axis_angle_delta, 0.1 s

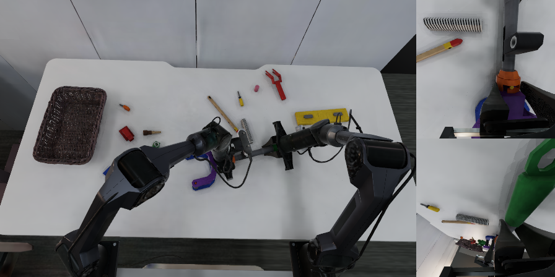R 342 -222 26, 10 53 -84, -94 -22 -25, 22. L 296 -68 30, 2 -17 -98, -97 -26 2, 51. Camera -9 15 903, 41 -3 -91, -1 -100 3

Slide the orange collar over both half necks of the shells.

right position: -0.3 0.3 0.1; rotation: 0.70 0.54 0.47 1.4; gripper: 0.0
left position: 0.1 -0.2 0.3; rotation: -0.87 -0.42 0.24 0.7; gripper: 5.0
